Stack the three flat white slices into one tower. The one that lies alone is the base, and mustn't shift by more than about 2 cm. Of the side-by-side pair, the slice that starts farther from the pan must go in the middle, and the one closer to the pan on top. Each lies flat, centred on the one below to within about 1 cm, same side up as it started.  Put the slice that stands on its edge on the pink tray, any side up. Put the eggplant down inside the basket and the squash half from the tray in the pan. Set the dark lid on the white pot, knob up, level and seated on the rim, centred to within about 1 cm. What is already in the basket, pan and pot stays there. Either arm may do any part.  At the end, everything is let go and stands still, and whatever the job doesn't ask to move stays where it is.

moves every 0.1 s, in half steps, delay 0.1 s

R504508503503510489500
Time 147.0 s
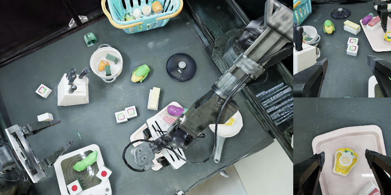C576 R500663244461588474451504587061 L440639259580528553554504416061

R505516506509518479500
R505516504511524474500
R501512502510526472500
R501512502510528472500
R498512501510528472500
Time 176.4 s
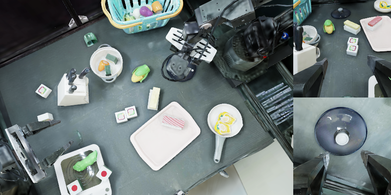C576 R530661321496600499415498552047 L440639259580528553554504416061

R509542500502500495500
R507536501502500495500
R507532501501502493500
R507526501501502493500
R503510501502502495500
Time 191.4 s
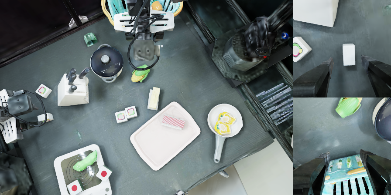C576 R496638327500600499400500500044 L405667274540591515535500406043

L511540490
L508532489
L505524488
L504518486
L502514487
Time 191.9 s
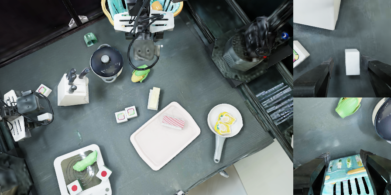C576 R496638327500600499400500500044 L406672275540591515536500407043

L501512486
L501512486496502502460
L501510486496502502460
L501510484496502502471
L501510484496502502479
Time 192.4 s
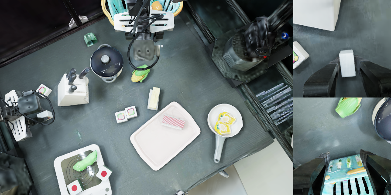C576 R496638327500600499400500500044 L406672275540591515536500407022

L500510487496502502479
L500510487496502502479
L509484479
L520456474
L549460469
L568474475501508502490
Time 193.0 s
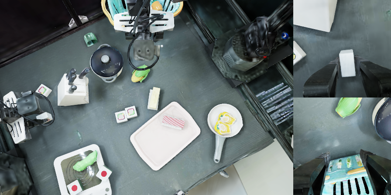C576 R496638327500600499400500500044 L409669273539591514538498407022

L583488477501508502490
L558494485503506501490
L559496487
L564500489
L582500484
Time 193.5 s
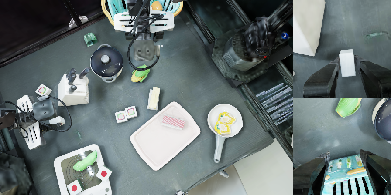C576 R496638327500600499400500500044 L422666269539591514537498407022

L561500486503506501490
L559500487503506501490
L565500486
L583498481
L562500485503506501490
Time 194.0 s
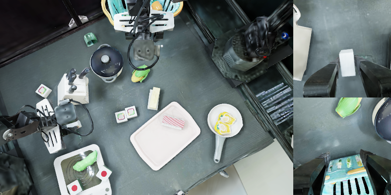C576 R496638327500600499400500500044 L437665266539591513537498407022

L561498488
L569498489
L583498481
L561498483503506501490
L562498485503506501490
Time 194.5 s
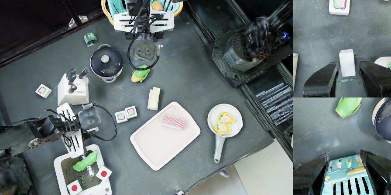C576 R496638327500600499400500500044 L452665263539591513536498407022

L569496486
L583496481
L562498481503506501490
L561496483
L571496485
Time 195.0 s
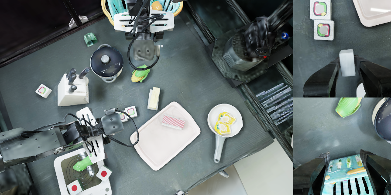C576 R496638327500600499400500500044 L465665260539591513536498407022

L583494481
L561496483
L562496485
L571496485
L578498481
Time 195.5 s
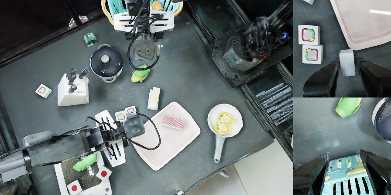C576 R496638327500600499400500500044 L479665258538592513536498407022

L562496481504504498490
L550504487
L542510494
L537514497
L533510494
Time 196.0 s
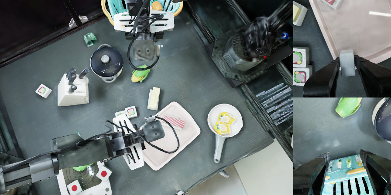C576 R496638327500600499400500500044 L490667256538592513536498407022

L530506493
L524502494
L520502494
L514504497
L514506497
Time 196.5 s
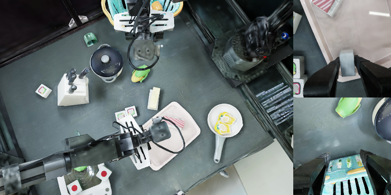C576 R496638327500600499400500500044 L494671255537592513536499407022

L514504497
L512502498
L507500496
L506500495
L504500495
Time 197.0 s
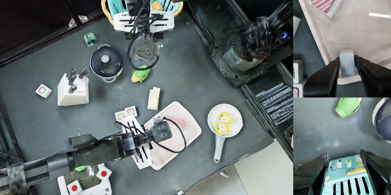C576 R496638327500600499400500500044 L495672256538591513536499407021

L504500495
L504500495
L504500495
L504500495
L503500496
L502500495
L502500495
L502500495
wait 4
L500500496
L500500496
L500500496
L500500496
L500500496500502500514
L500500496500502500514
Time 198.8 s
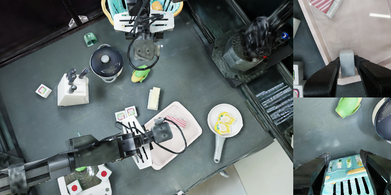C576 R496638327500600499400500500044 L496672256539591514535499406022

L499500498500500500512
L497498504
L497498506
L497498506
L497498506
L488472504
L480446501
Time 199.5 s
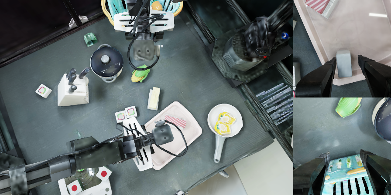C576 R496638327500600499400500500044 L496672254539591513534499406034

L458426515497502508506
L441420533495506516506
L432448556494506519512
L434470573494502514509
L442486571495500512505
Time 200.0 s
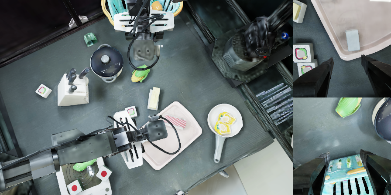C576 R496638327500600499400500500044 L486664257528596508529500404045

L448490568495500512509
L451494562497502511509
L454498558497502511505
L463502546497500508500
L477510533498498505500
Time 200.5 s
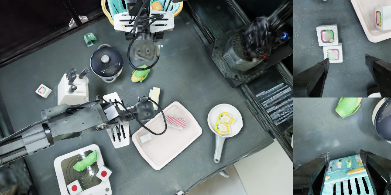C576 R496638327500600499400500500044 L475665269518598504526499403055

L485516524497500504500
L486520521
L488516520499498503500
L488514520
L489514517
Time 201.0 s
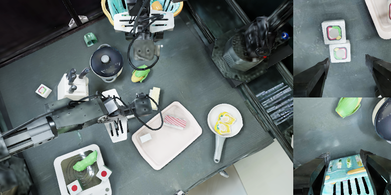C576 R496638327500600499400500500044 L473669271515599502525499403055

L489510517
L488500515
L490492515
L490492515
L493490513
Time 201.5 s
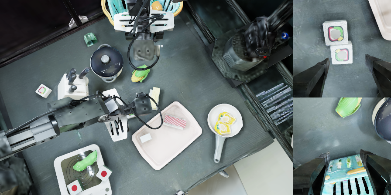C576 R496638327500600499400500500044 L472670272515599502525498403055

L495492516
L497492515
L497490515
L494492514
L494492514
L494492514
L494492514
L494492514
L494492514
L494492514
L498492513
L500492509
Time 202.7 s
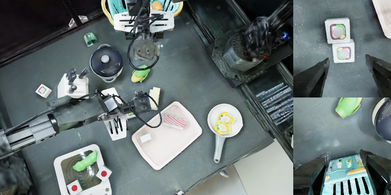C576 R496638327500600499400500500044 L472670273514599502526498403055

L500494504
L501494502
L501494502
L501494502
L501494502
L501494502
L501494502
L501494502
L501494502
L501494502
L502508504
L502520504
L502528504
L500534500
